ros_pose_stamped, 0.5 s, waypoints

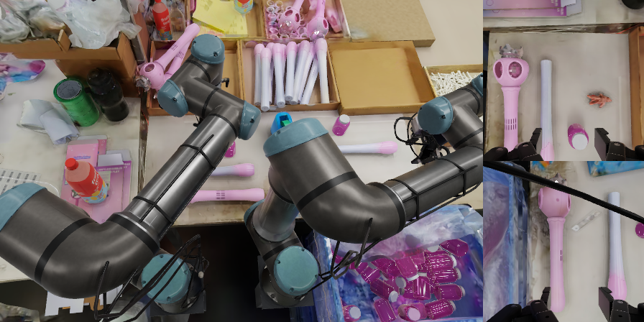R 318 -563 249, -1 8 -100, 100 -1 -1, 59. L 436 61 265, 0 9 -100, 100 0 0, 62. Camera -120 12 1146, 43 -5 -90, -6 -100 3
right_pose: {position: {x: 0.3178, y: -0.5628, z: 0.2493}, orientation: {x: -0.709, y: -0.704, z: -0.026, w: 0.031}}
right_gripper: {position: 0.0587}
left_pose: {position: {x: 0.4358, y: 0.0611, z: 0.2653}, orientation: {x: -0.707, y: -0.706, z: -0.030, w: 0.033}}
left_gripper: {position: 0.0625}

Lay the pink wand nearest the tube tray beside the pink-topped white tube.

finished: true
